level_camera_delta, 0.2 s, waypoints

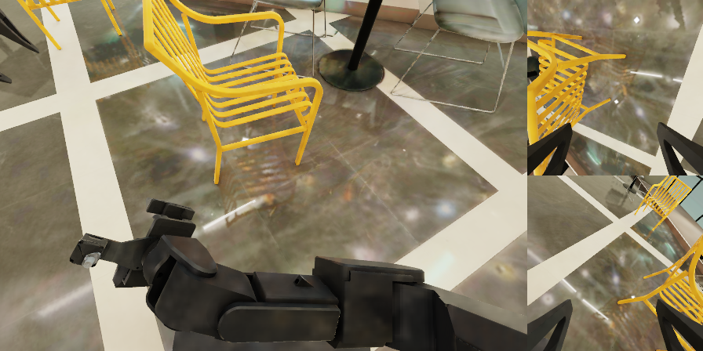R -204 380 121, -68 42 60, 43 -43 79, 83. L -492 294 427, 37 91 19, -75 42 -51, 84. Base. Camera 1138, 0 87 49, 100 0 0

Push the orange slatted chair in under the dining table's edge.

R500500500500500500502 L500500500500500500501 B508505495
